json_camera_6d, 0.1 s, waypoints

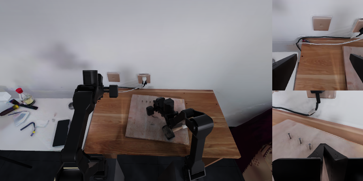R 129 80 967, -39 -42 82, 91 -32 26, 0. L -180 -9 732, 2 -17 99, 100 1 -1, 86. Camera 838, 0 -63 -77
{"right": {"position": [0.129, 0.080, 0.967], "rotation": [-0.157, -0.850, -0.503, 0.909, -0.324, 0.264], "gripper": 0.000}, "left": {"position": [-0.180, -0.009, 0.732], "rotation": [0.009, -0.985, -0.170, 1.000, 0.012, -0.014], "gripper": 0.086}}

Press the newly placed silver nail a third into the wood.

{"right": {"position": [0.129, 0.066, 0.952], "rotation": [-0.165, -0.862, -0.480, 0.909, -0.322, 0.266], "gripper": 0.000}, "left": {"position": [-0.180, -0.009, 0.732], "rotation": [0.008, -0.985, -0.171, 1.000, 0.011, -0.014], "gripper": 0.086}}
